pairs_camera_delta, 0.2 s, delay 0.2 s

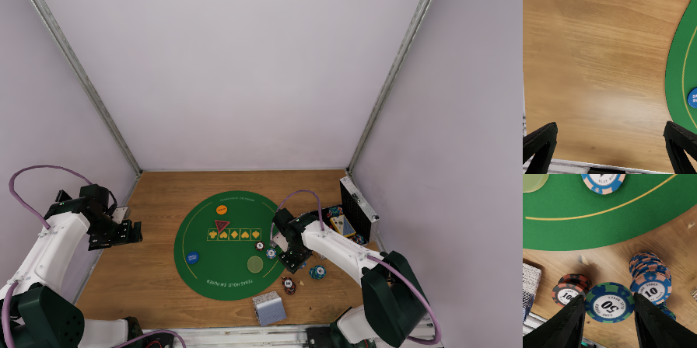R 110 316 727, 0 72 70, 73 -48 49, 39. L -453 224 690, -4 57 82, 98 -14 15, 88. Camera 817, 1 -69 -72

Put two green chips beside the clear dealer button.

R: position x=-54 y=+3 z=+24 rotation rx=+1.7 ry=-0.1 rz=+0.8 grip=-3 | L: position x=+0 y=+0 z=+0 grip=+1
